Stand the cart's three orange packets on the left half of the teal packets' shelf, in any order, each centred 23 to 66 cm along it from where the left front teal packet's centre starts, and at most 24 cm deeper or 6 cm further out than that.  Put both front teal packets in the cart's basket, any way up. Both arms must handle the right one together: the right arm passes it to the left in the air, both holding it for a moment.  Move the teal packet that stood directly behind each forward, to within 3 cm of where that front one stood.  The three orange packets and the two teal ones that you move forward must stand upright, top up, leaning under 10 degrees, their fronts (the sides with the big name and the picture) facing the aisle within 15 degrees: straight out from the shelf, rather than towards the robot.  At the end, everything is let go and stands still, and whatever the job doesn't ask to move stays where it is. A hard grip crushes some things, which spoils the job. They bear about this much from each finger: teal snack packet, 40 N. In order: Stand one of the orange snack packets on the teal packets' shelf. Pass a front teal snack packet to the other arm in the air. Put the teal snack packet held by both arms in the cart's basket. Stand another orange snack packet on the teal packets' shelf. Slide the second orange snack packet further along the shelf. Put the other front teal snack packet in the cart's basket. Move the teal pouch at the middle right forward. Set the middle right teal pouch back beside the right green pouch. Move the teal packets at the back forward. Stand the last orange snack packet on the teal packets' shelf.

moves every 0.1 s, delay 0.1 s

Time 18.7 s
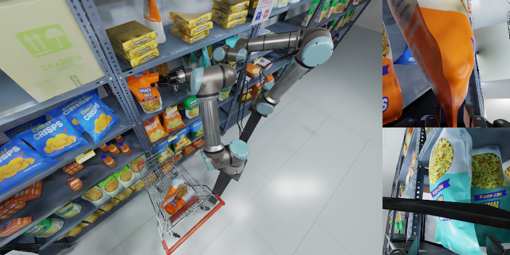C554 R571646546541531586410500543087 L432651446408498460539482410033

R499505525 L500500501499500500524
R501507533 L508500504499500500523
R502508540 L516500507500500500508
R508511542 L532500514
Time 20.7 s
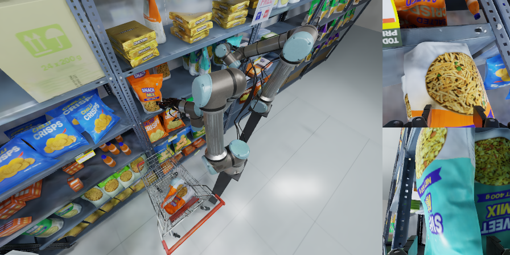C554 R578652568541531586410501543087 L442681437415523548447470421056

L483539456507524482500
L480540460509523481500
L476539464510523481500
L469539482510519484500
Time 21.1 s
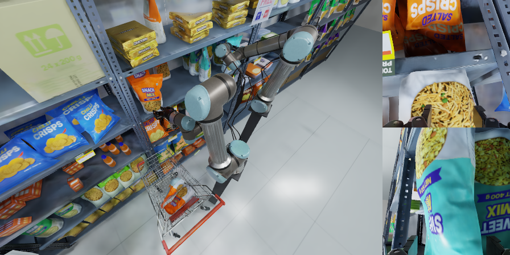C554 R578652568541531586410501543087 L437691427431532565428484432056

L463539499509516487500
L467530516506510491500
L473523528504506495500
L483514534502503497500
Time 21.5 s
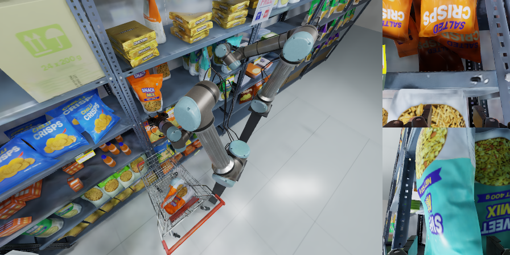C554 R578652568541531586410501543087 L429700425445534576418497442056

L491508536
L496505538
L498503537
L498502535
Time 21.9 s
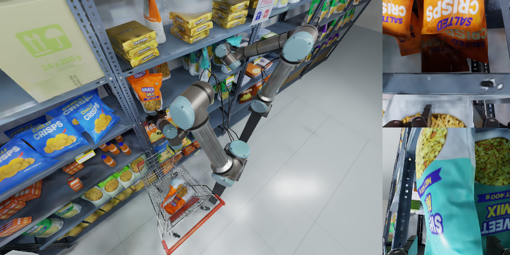C554 R578652568541531586410501543087 L426702433447534578417499444056

L497502533
L498501524
L499501516
L500501510
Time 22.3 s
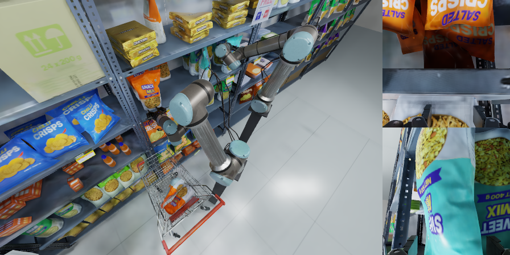C554 R578652568541531586410501543087 L425702441447534578417499444056

L500501505
L500501503
L500501502
hold
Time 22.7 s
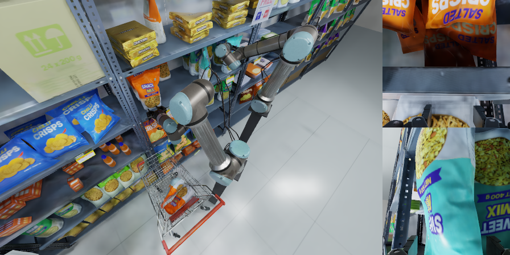C554 R578652568541531586410501543087 L425702443447534578417499444056

hold
hold
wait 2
R502500499500499499460 L505498493500500500514
R504500498500499499460 L509496487500500500514
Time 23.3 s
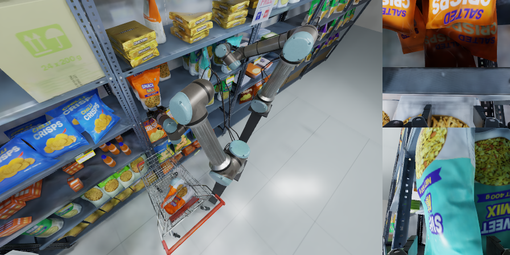C554 R578652568541531586410501543087 L425702443447534578417499444056

R506500497500499499460 L518490478500500499514
R507501497 L526483470500500498514
R508501497499500500460 L532471476500499490508
R509502496499500500460 L535460484501497482500
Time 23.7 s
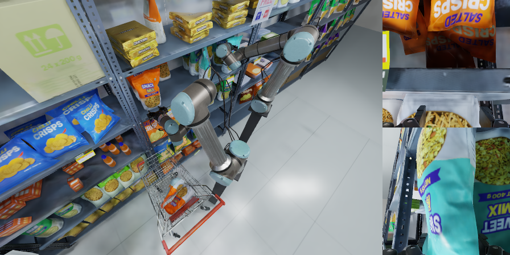C554 R579652567540530586409501542056 L429701439447535578417500444070

R511495495499500500460 L536450498501495474500
R514488494500500500460 L537444510501494468500
R525486485500500500460 L537441518500492465500
R534486475500500500462 L537439523499491464500
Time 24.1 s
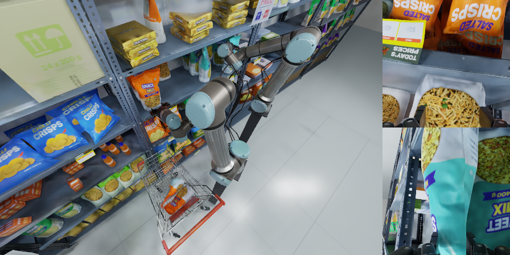C554 R581650566540531586409501542035 L437690437452544576421516441070

R550488460500500500468 L538438525497490465500
R562490447500500500471 L540437525495489465500
R558496434496493500473 L543438524493488466500
R549502424493486500473 L545438522491487467500
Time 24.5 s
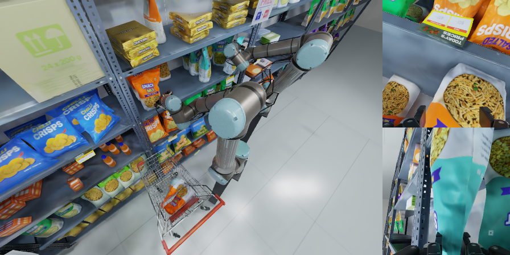C554 R591647558540531586409501542026 L446676444462558572434537435070

R516511418490472499473 L549439520489486468500
R486517416488459499490 L552439518487485469500
R457521415489450500490 L557441515485485470500
R437521414490444501490 L561442512482485472500
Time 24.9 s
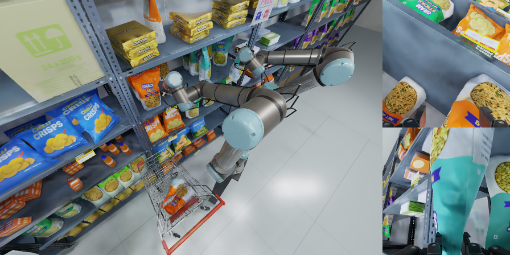C554 R597648539523537590403503523026 L457662449473573562453547425070

R425520413493442503490 L567446509479486473500
R418518412495442504490 L572449507477486475500
R415516410496443506490 L577454504473487477500
R415515408498445507490 L580458501471488478500
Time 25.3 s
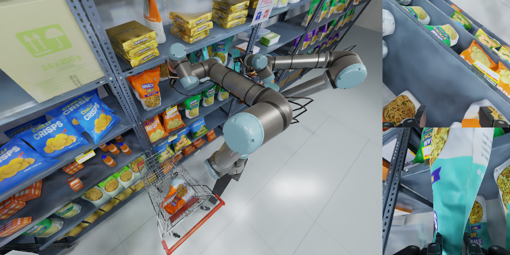C554 R580653519479544588403501476026 L472649453485587546474542413070

R415514407499447507490 L578463498470489482500
R416514406500449507490 L574469496470490484500
R416514406502450506490 L564474495473492488500
R416514407503452507490 L556478495475493491500
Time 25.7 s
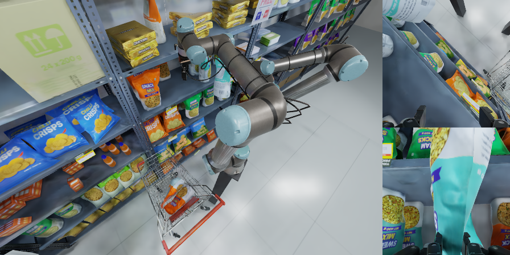C554 R559656498441542569423495437026 L491640453498597523488523403070

R418513408506453507490 L543483496480495494500
R420512408507455508490 L533486496484496496500
R427511414508458509490 L522491497490497497500
R434509419509462510490 L513494498494498499500
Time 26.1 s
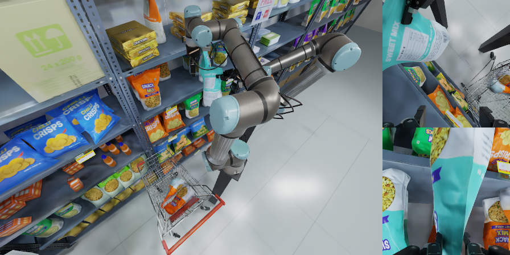C554 R539659476417536542453495412026 L502636452503600505494505400070

R444507430509467510490 L507497499497499499500
R453505440508472509490 L503498500
R465504453507478508490
R474503464505483506490
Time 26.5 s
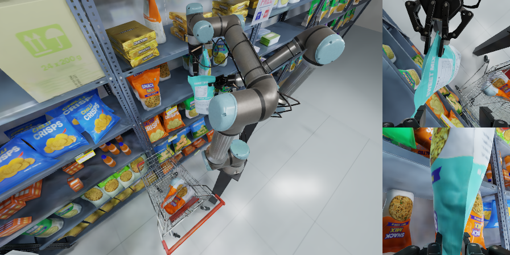C554 R525661458406527518481499402026 L504635452504600501495502400070

R483502476504489504490
R490501485502494503490
R495500492501497502490
R498500496
